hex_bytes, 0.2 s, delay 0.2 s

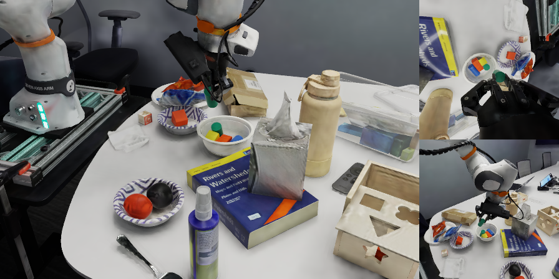R 4 406 906, -7 91 41, -50 -39 78, 29. Camera 577, 0 52 86, 100 0 0

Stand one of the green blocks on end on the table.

8DA80C8A58C88AD875FEE
